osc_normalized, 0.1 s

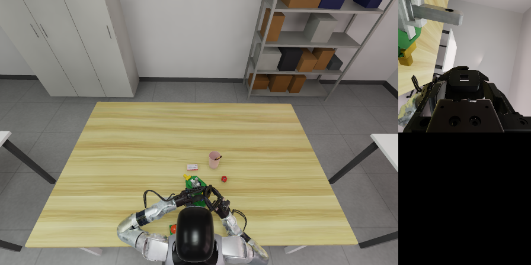R 228 -59 277, 55 59 59, -79 60 14, 53. L 229 -34 278, 38 -93 -5, 19 3 98, 54. Camera -130 5 1116, 65 -2 -76, 0 -100 3

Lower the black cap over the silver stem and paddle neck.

[0.000, 0.000, 0.000, 0.000, 0.000, 0.000, 0.70, 0.005, -0.014, -0.002, -0.005, 0.003, -0.001, -0.19]
